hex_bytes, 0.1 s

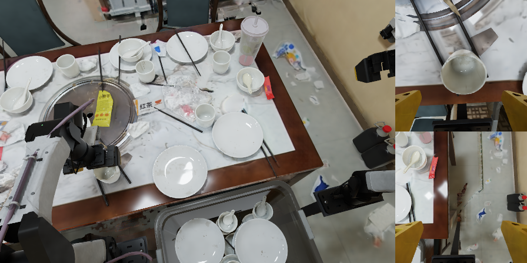R 478 497 433, -10 88 47, 97 -1 23, 94. L -303 692 233, 0 100 6, 98 -1 17, 94. Camera 811, 0 90 45, 100 0 0

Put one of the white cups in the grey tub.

8008008008008008000007FE8038098027F8808000
